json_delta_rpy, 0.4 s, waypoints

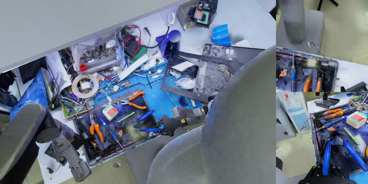R 151 25 50, 14 89 -43, 96 -23 -16, 14. L 209 313 98, -31 -7 -95, -24 97 1, 67. Camera 129 123 819, 26 -12 -96, -43 -90 0

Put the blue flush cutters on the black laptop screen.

{"right": {"position": {"x": 4.0, "y": 4.7, "z": -7.1}, "rotation": {"roll": 0.5, "pitch": 0.0, "yaw": 2.0}, "grip": 0.00}, "left": {"position": {"x": 0.1, "y": -0.1, "z": 0.1}, "grip": 0.98}}
